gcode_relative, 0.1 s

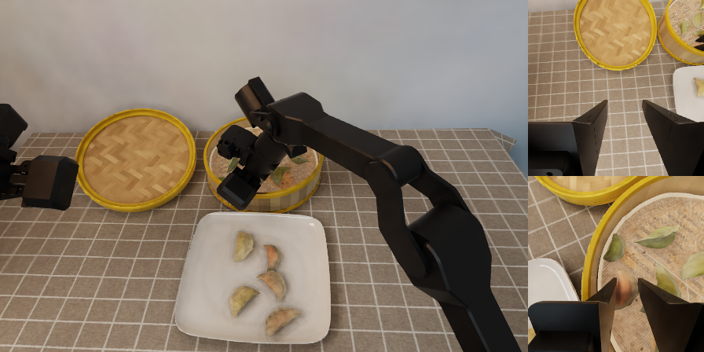R 470 46 51, 25 41 -88, 87 -49 2, 22. L 309 317 212, 50 -6 -87, -11 -99 0, 41. Camera 10 -8 545, 69 2 -72, 0 -100 -3

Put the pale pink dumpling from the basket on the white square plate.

T1 G91 G1 X0.0 Y-3.4 Z11.6 A0.3 B-0.2 C0.0 S11.8
